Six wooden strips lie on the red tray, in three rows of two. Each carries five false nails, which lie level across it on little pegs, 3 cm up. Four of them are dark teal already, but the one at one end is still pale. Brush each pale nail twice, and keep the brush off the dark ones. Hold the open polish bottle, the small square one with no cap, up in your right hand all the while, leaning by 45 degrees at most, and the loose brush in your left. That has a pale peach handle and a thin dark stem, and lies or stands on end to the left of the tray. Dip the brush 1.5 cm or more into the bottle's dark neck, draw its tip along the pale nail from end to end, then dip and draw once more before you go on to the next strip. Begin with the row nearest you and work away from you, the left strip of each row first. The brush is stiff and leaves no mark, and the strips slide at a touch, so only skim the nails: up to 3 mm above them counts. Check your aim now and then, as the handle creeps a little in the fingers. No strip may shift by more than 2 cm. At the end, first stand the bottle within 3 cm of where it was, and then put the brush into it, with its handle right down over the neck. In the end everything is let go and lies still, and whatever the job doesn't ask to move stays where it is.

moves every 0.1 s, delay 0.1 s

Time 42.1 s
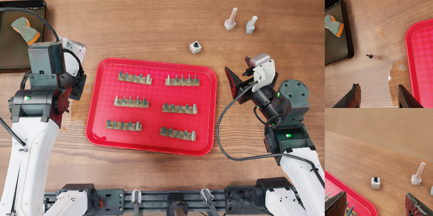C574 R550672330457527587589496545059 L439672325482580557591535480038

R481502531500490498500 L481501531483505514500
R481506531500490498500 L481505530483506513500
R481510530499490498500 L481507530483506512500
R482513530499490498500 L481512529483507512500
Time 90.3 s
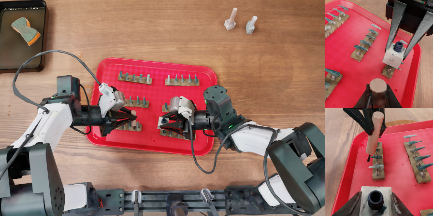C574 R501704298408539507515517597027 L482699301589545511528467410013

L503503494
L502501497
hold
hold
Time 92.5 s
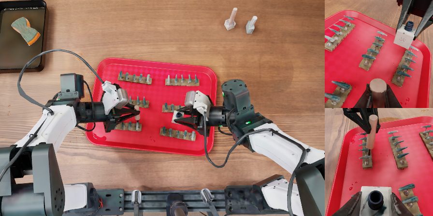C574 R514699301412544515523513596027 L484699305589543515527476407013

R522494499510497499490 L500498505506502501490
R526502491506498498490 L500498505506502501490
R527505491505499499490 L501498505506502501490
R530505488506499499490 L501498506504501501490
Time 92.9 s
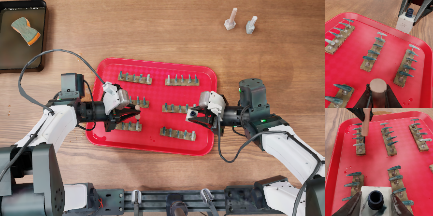C574 R523699302414547520525507596027 L484698306589543515526481405013

R534505485506499499490 L500497507502499500490
R532502485508499500490 L502483508503501500490
R527499486510499502490 L504469508504503500490
R520499486509498502490 L504461510506504500490
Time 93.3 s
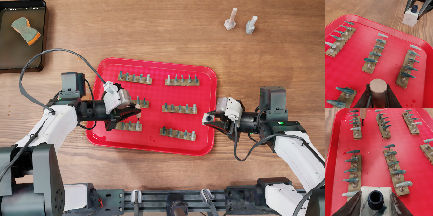C574 R535701299416549524530504595027 L485697306589543515524482405013

R515500486508499503490 L512456510509507501490
R513500486508499503490 L521458505508509502490
R511501486506500504490 L524463502507509502490
R508501488505500504490 L527468501507508502490
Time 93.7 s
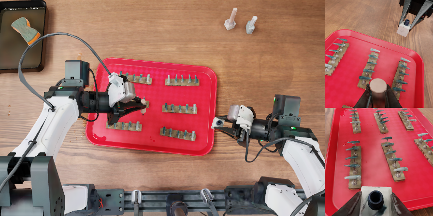C574 R541701296417547529532498595027 L490686306590542508515485402013

R506500489505500504490 L531472501506508502490
R506500489504500504490 L535474501505508501490
R503500491503500504490 L523479505505504501490
R502501491503500504490 L525484503502504501490
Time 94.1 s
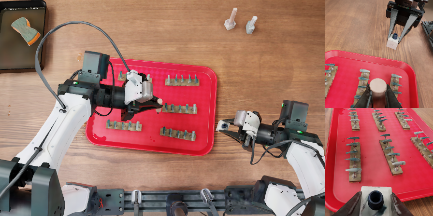C574 R545701294417545533534494594027 L502679304591541498502491400013

R501502491502500504490 L530488502501505502490
R502502490502501504490 L539488500501507501490
R500501492501500504490 L526493504499503502490
R497499494499498505490 L526494503499503502490
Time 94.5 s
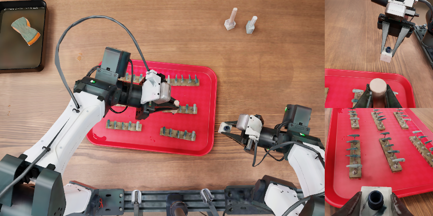C574 R546702292417543535535492593027 L512676301591540489491493401013

R495498497498496506490 L530491503501504501490
R494497499497496507490 L539489500502507500490
R495495501498497506490 L527491502501504501490
R496496501498498505490 L528493501501504500490
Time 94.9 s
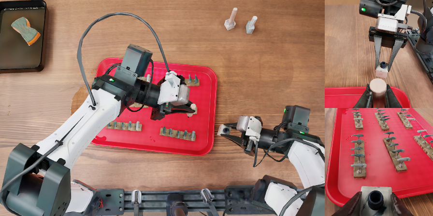C574 R546703291415542533534495594027 L523675299590538480482493402013

R496497500497498505490 L532492500502506499490
R496499500496498505490 L533492499501507499490
R496500500495498505490 L532494500502507499490
R496501499494498506490 L532495500504508498490
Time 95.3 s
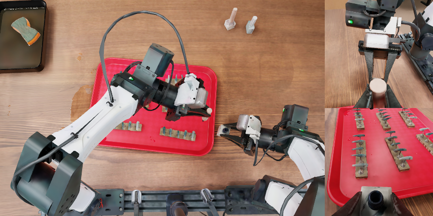C574 R546704291414542531533499594027 L531674296589538473473493404013

R496499499496498505490 L530497499503508498490
R496496500498498504490 L527499498502508499490
R497494501500499504490 L522499500502507498490
R497495501500499504490 L520499501503506498490
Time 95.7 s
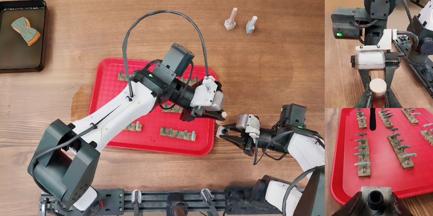C574 R545706291413542528533504594027 L541676293585537463463494407013

R497495500500499504490 L516499502503505498490
R497495500500499504490 L514499503503505498490
R498496501 L509502502503504498490
R498497501 L506504501503504497490
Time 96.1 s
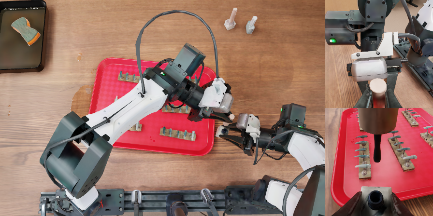C574 R545705291413540528532505595027 L546677292583536459458495410013

R499498500 L504505500502503497490
L503505500502502497490
L502507500501502499490
L501510498499501502490
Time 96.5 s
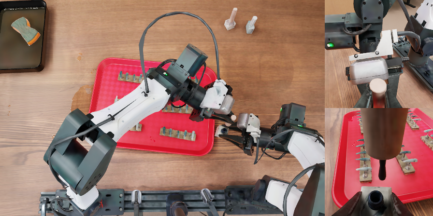C574 R544704291412538527531505595027 L547678292583534457455498411013

L501512498498501503490
L501513497498501503490
L500512499498500503490
L499509499
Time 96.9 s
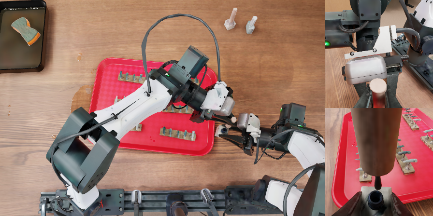C574 R544704291412538527531505595027 L547680291583535456454497411013

L499507500
L500506501
L500505501
L500505501
L500505501
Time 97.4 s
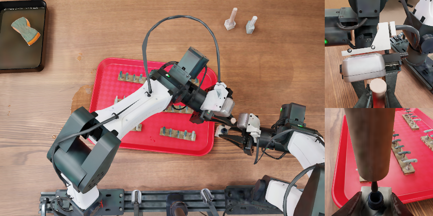C574 R544704291412538527531505595027 L547681291582535455453496412013

L500504501
L500503501
hold
hold
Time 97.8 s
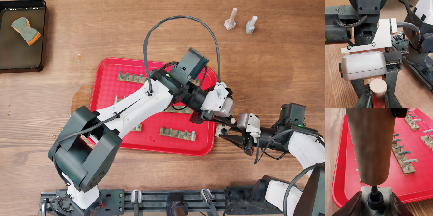C574 R544704291412538527531505595027 L547682291582535455453495412013

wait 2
L500501501
L500503501501501500490
L500505501
L501507501500501500490
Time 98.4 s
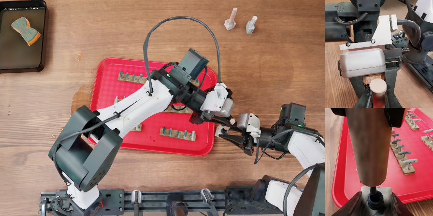C574 R544704291412538527531505595027 L547683291582536455453494412013

L501506502
L501508502499500501490
R499498500 L501510502
R499497500 L501511503498500502490
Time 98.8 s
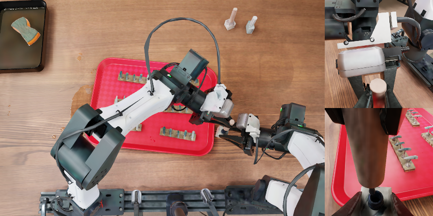C574 R545705291413540527531505595027 L547684291581536454453494412013

R498496501 L501513503498499502490
R498496501 L500500500500500500490
R498495501500500503490 L500500500
R498495500500500503490
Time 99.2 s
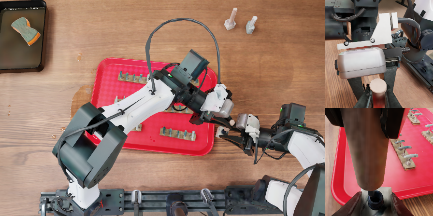C574 R545706291413542527531505595027 L547684290581534453452493413013

R498496501
R498496501
R499497500 L500502501
R499497500 L500492502504498500490
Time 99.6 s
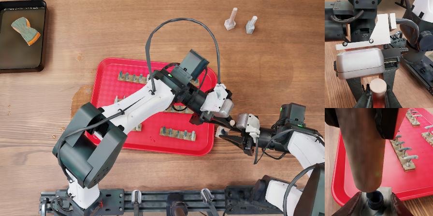C574 R545705291413540527531505595027 L547684290581533452451493413013

R499497501 L499483504507497499490
R499498501 L499479503508497498490
R501502500 L499478502509497497490
R502506499499500496490 L498483511505495500490
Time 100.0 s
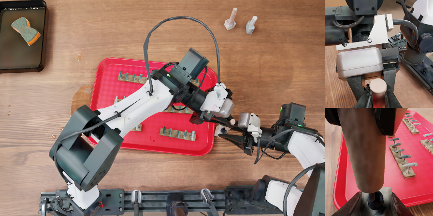C574 R544702291410535527531506595027 L547681291582534454452496412013

R503509499499500494490 L497486518502493502490
R503509499499500494490 L497488520501493503490
R503509498498500494490 L500488513502496500490
R503508498498500495490 L501492507502498498490
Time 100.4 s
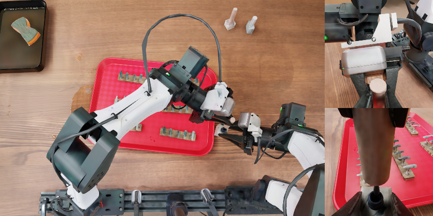C574 R544703291411535527531506595027 L547681292582538457455496411013

R502505499499500497490 L502494502502500496490
R501503500 L502496499502502496490
L501499496500502497490
L500501496499502498490
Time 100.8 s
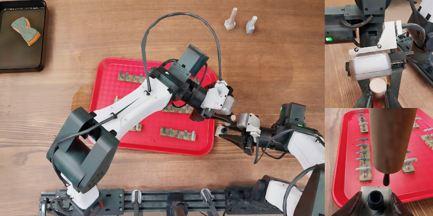C574 R544704291412539527531505595027 L547680293583538458455498411013

L500502495499502498490
L500503495498502498490
L501504495498502499490
L501502496498502498490
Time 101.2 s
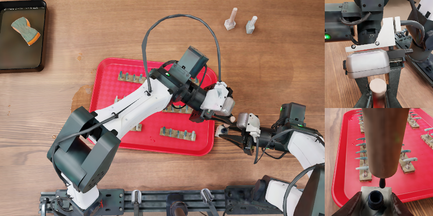C574 R544704291412539527531506595027 L547682292582538457455497411013

L501499496499502498490
L500497497499502498490
L500497497499502497490
L500497497500502497490
L500496497
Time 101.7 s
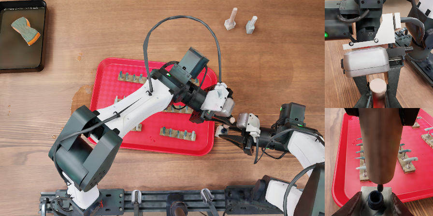C574 R544705291412539527531506595027 L547683292582538457455496411013

L500497498
L500498498
hold
hold
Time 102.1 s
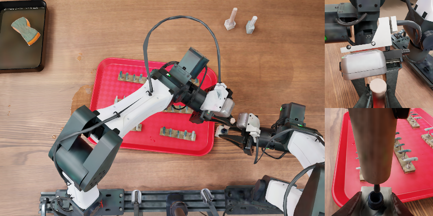C574 R544705291412539527531506595027 L547682291582536455453496412013

hold
hold
L499488507501497499490
L497476515501494497490
L496477514500494498490
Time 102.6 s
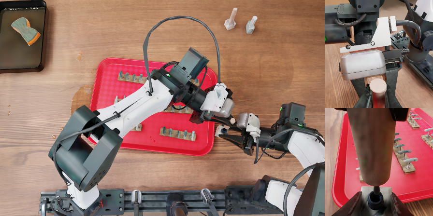C574 R544704291412539527531506595027 L547682291582536455453497412013

L495478511499495499490
L497485506499497499490
L500491502500499498490
L501494500
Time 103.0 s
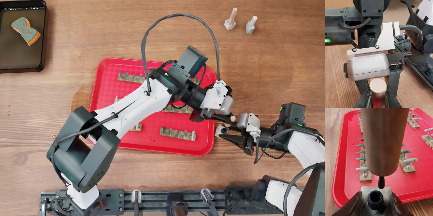C574 R544704291412539527531506595027 L547680292583535457455497411013

L501497498500501499490
L499500497
L500501497
L500503497498501501490
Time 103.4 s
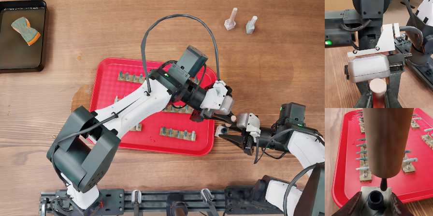C574 R544704291412539527531506595027 L547680292583534456454498411013

L500504498
L500505498
L500505499
L500505499
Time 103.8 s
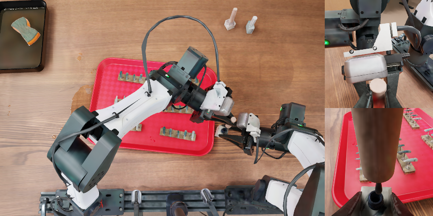C574 R544704291412539527531506595027 L547681291583533455454497411013

L500503500
L500503500
L501503500
L500503500
L500502500
hold
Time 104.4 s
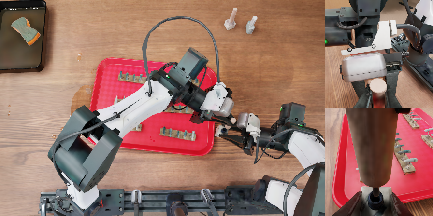C574 R544704291412539527531506595027 L547681291583533455453497412013

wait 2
L500504501498500502490
L500506502498499503490
L500507503498499503490
L501505504
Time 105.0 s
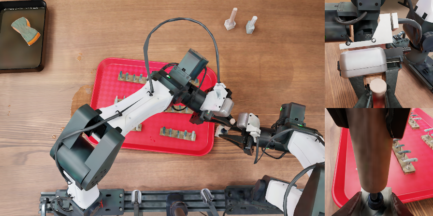C574 R544704291412539527531506595027 L547683291582534454454494412013

L501506504499499502490
L501507504498499502490
L500506504
L501505503499499502490
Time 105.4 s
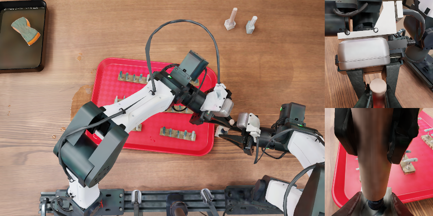C574 R544704291412539527531506595027 L548686291582535454454491412013

L501505502
L501506501499500502490
L501504501
L501502501
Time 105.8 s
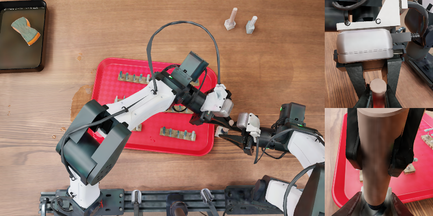C574 R544704291412539527531506595027 L548688291581535453454489412013

L501499502
L501498501
L501498501
L501498502
L501498502
L501497502
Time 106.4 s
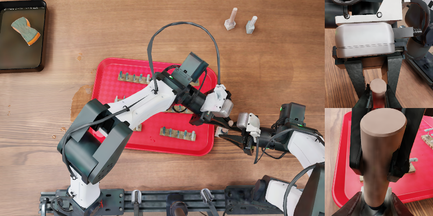C574 R544704291412539527531506595027 L547689291581536453454488412013

L501497502
L501497501
L501497501
L501497501
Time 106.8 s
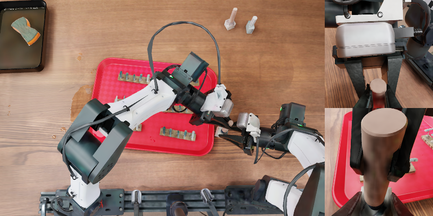C574 R544704291412539527531506595027 L547689291581536453454488412013

L501497501
L501498501
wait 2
L500488500502500497490
L499477499505500495490
L498468498507500493490
L498459497509500492490
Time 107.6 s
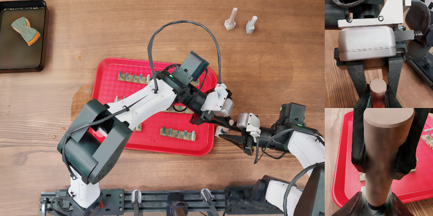C574 R544704291412539527531506595027 L548688292581536453454489412013

L498463497508500492490
L498471497506500494490
L485486503501497501490
L471496507497493507490
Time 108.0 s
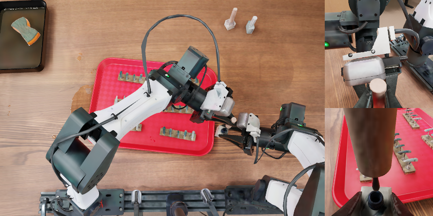C574 R544704291412539527531506595027 L547679291583534455454496412013

L475496508499494506490
L471504510499493507490
L467515504495494510490
L473513503497495508490
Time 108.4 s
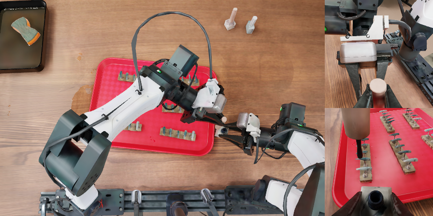C574 R544704291412539527531506595027 L540680291581538456459485410013

L475521502497496508490
L475529499494496510490
L479526500495497508490
L482527500496497507490
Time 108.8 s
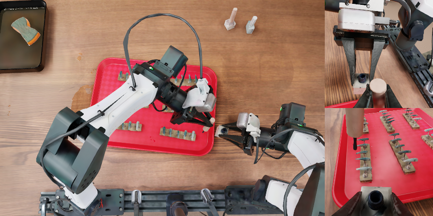C574 R544704291412539527531506595027 L533685292579542456463476410013

L483528499495497507490
L483529500495497507490
L485528501496497506490
L487526501497498505490
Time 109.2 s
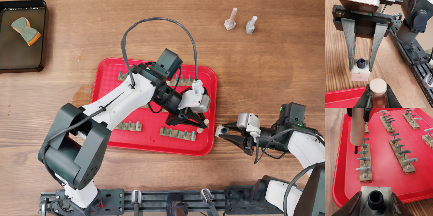C574 R544704291412539527531506595027 L530690292578544456466471411013

L488524500497498505490
L493519497498500502490
L497514493499502499490
L499511491499503498490
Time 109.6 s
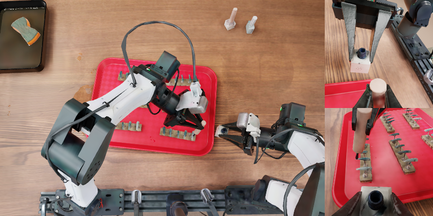C574 R544704291412539527531506595027 L529694292577545455467469411013

L499509491499502498490
L498511491497502499490
L497513489496502500490
L496512490496501501490
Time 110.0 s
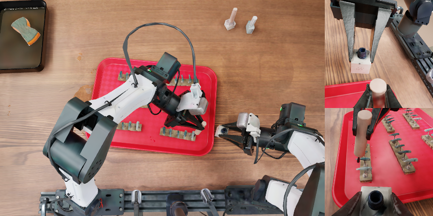C574 R544704291412539527531506595027 L530695292577544455465470411013

L496512490496501501490
L496512490495501501490
L497511491496501501490
L497510491496501501490
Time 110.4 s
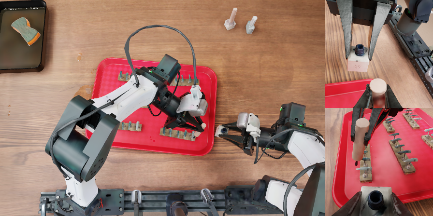C574 R544704291412539527531506595027 L530697291577544453465468412013

L496508492497501501490
L496507493
L496507493
L496507493
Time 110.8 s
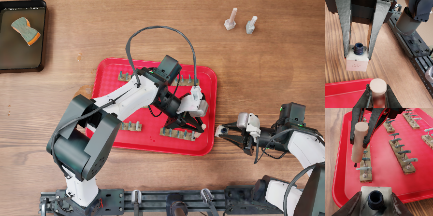C574 R544704291412539527531506595027 L530698290576544453464468412013

L497506494
L498503496
L499501498
hold
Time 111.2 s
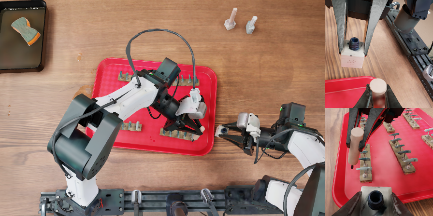C574 R544704291412539527531506595027 L529699289576543452464466413013

hold
hold
L498499507502498498490
L495497515505497497490
L496497517505496497490
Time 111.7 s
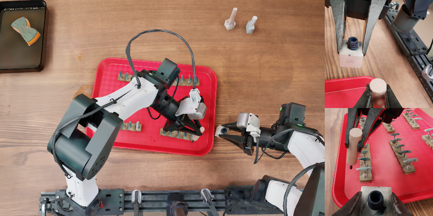C574 R544704291412539527531506595027 L529699289576543451464466413013

L497496518504495498490
L499496516503495498490
L499496515502495499490
L499496514502495499490
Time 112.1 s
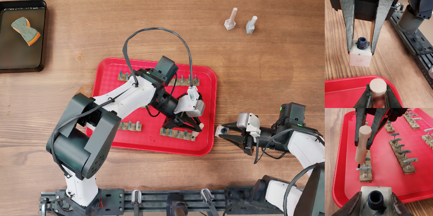C574 R544704291412539527531506595027 L529699292578543455465470411013

L498496514502495499490
L498496514502496499490
L498496514503496499490
L498496515505497498490
